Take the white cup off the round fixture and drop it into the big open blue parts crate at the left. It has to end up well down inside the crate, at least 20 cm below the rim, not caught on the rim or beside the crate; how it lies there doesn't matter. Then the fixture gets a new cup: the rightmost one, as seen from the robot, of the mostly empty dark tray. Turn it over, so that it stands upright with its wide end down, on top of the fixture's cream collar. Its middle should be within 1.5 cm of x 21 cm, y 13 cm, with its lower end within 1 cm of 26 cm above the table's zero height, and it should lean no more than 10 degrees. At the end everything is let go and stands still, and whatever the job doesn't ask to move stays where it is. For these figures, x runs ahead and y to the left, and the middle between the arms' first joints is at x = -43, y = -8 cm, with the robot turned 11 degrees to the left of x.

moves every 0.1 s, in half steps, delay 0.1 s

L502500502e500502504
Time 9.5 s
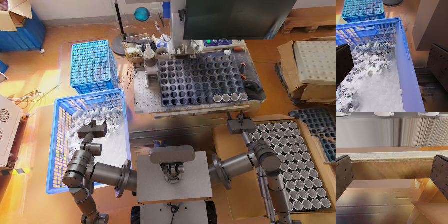C562 R608786401492535593600501508078e627762239 L386789384492564577600504507078e398784246

R496498500 L503506512e499508514
R496498502 L508508523500504500500e496516528
R496498502 L514506535500508500500e493524544
R496498500 L517504545500508500500e492532560
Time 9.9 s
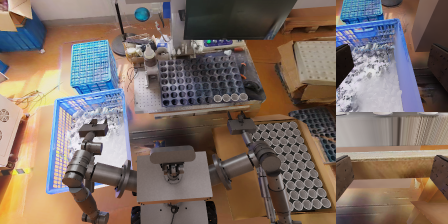C562 R608786401492535593600501508078e627761239 L388789387494563577600503506078e397787250

L522502558500508500500e493534576
L527498568502510500500e492536588
L531492576502512500500e493534598
L534486585502514498500e496532616
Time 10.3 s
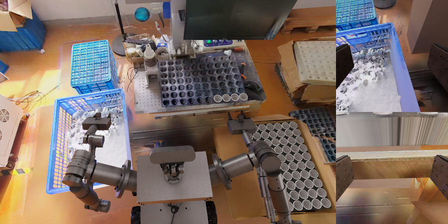C562 R608786401492535593600501508078e627761239 L392789399499563577600504499078e395793266

L540474591502514498500e501526624
L545464597502516498500e504518639
L551452602502516498500e510508643
L555440602504516496500e516496647
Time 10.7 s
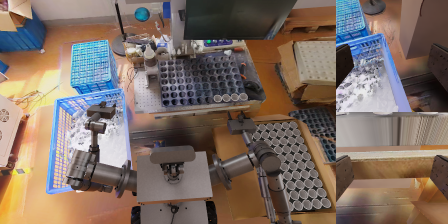C562 R608786401492535593600501508078e627761239 L400784418508563577599503488078e395798292

L561426599504520496500e522484648
L565416595504520496500e527470650
L572402589504520494500e532458647
L578392582504524494500e538444643
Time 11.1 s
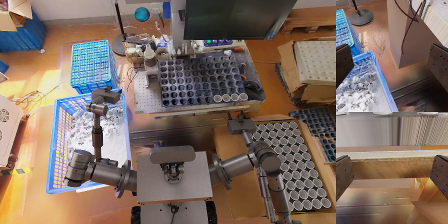C562 R608786401492535593600501508078e627761239 L413769438520561577597501474078e399793323

L583380572506524494500e542432635
L584374560505524492500e545424624
L587370548504526494500e548416614
L586368534506528494500e549410602
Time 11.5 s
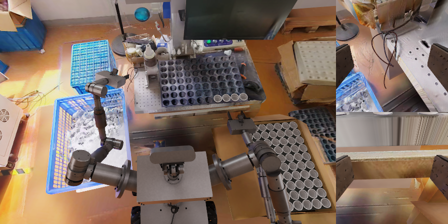C562 R608786401492535593600501508078e627761239 L429745451535558573591498458078e407780350

L585370520506528494500e548410586
L580376510506526496500e545410571
L574382499506524496500e544412559
L569390493506522496500e541416549
